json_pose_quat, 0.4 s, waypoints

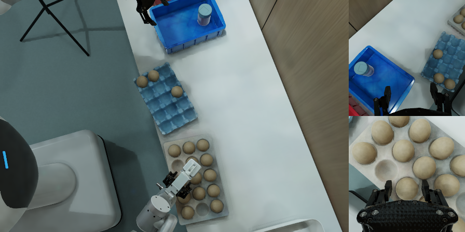R 507 -144 64, 41 28 -87, 57 -82 1, 49. L 582 363 262, 46 -45 -77, -71 -71 0, 71. Camera 470 -191 1230, 7 22 -97, 96 -29 0
{"right": {"position": [0.507, -0.144, 0.064], "rotation": [0.075, -0.921, -0.292, -0.247], "gripper": 0.049}, "left": {"position": [0.582, 0.363, 0.262], "rotation": [0.129, 0.867, -0.361, 0.317], "gripper": 0.071}}

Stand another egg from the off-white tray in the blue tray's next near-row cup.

{"right": {"position": [0.506, -0.145, 0.047], "rotation": [0.075, -0.922, -0.292, -0.245], "gripper": 0.050}, "left": {"position": [0.583, 0.363, 0.263]}}
